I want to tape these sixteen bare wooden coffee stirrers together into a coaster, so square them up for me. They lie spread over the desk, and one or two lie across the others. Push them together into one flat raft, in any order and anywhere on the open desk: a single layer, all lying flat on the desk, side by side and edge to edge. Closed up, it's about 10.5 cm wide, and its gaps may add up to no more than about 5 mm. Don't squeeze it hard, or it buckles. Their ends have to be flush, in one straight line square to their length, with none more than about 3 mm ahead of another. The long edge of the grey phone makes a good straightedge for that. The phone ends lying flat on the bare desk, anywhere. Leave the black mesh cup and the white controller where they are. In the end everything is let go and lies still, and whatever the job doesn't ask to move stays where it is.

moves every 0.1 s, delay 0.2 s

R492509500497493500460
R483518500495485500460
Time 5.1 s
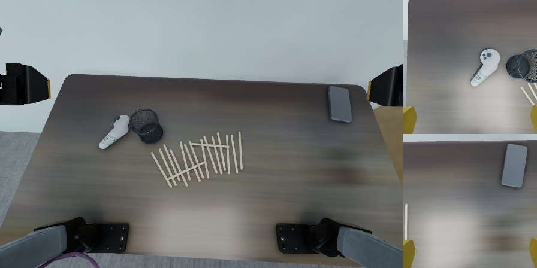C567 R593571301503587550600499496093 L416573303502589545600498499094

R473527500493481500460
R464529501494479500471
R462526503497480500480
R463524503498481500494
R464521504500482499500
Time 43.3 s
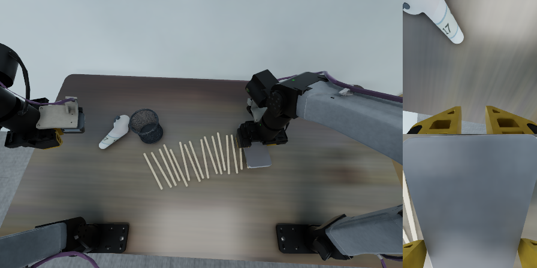C567 R541635296495600494599505513073 L413607291500600500522500402016

R454487486504501508490
R459487488504500508490
R458486490504501508490
R456486491504501508490
R450486488504500508490
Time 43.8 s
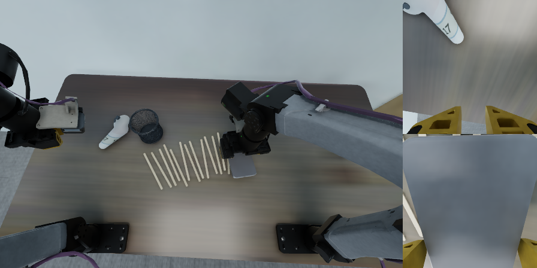C567 R530635289494600494599506515073 L413607291500600500522500402016

R455486493504500508490
R454488495503501508490
R452491494502501508490
R446492490502500507490
R453491492502499507490
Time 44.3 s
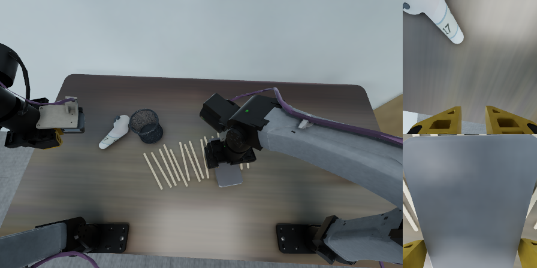C567 R518634283493600496598508518073 L413607291500600500522500402016

R453490493501500508490
R452490493501501508490
R446490489501500508490
R454491489501499507490
R454490489500499507490
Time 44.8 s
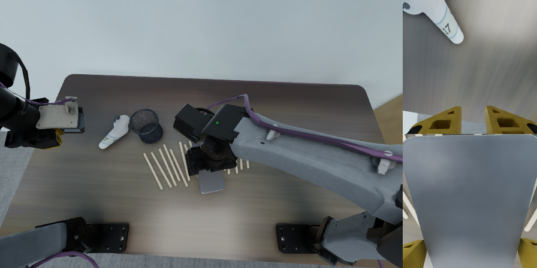C567 R503634278491600497597509522073 L413607291500600500522500402016

R453490490500500507490
R446490488499499507490
R457491487499499506490
R458491486498499505490
R458491487498499504490
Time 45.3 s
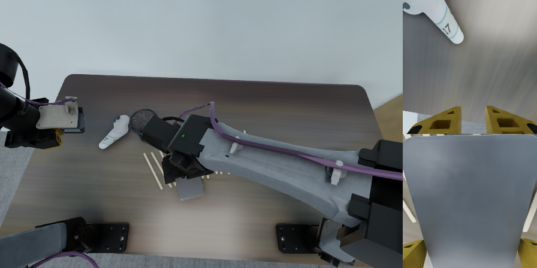C567 R487634274487599497596513527073 L413607291500600500522500402016

R449491487498498505490
R459492487498499505490
R461492486498499504490
R460491487497499503490
R450491488498498504490
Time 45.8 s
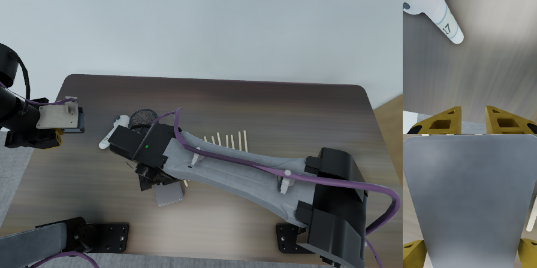C567 R474634271486599497595514529073 L413607291500600500522500402016

R461492488498498504490
R465493486497497503490
R466493487496497502490
R467492490497497503490
R473501489497496504490
